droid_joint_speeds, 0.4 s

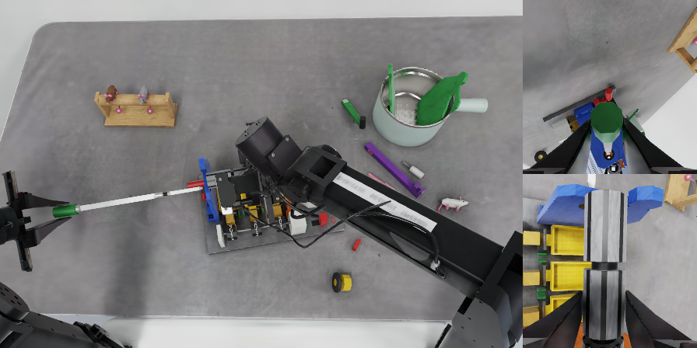R joints 50 102 89 -41 1 -57, 314 51 170, 38 39 -84, 86 18 48, 30. L joints 51 93 65 -75 50 -33, 248 396 142, 45 -60 -66, 88 17 45, 20. Camera -1 2 866, 41 4 -91, 2 -100 -3

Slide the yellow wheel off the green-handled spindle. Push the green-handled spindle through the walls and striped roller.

[-0.02, -0.02, -0.06, 0.05, 0.00, -0.02, 1.00, 0.00, 0.00, 0.00, 0.00, 0.00, 0.00, 1.00]
